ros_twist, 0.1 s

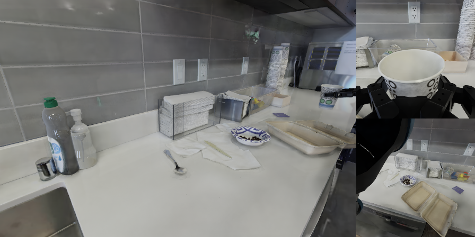R 419 -640 154, 97 0 -22, 0 -100 0, 76. Camera 228 491 341, 73 -59 -35, -63 -78 0

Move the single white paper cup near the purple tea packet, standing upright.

twist: {linear: {x: 0.000, y: 0.000, z: 0.000}, angular: {x: 0.00, y: 0.00, z: 0.00}}
gripper: {position: 0.076}
